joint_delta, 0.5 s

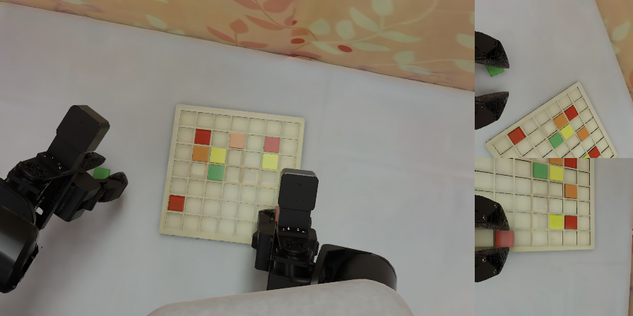R joints 9 -16 37 -123 -68 50 -77, 272 -33 26, 42 1 -91, 2 -100 0, 23. L joints 18 33 0 -143 16 88 -18, 302 247 63, 36 -21 -91, -50 -86 0, 33. Camera 169 27 1013, 18 3 -98, 14 -99 0

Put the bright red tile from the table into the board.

R500500504509509494510493 L500500500500500500500499
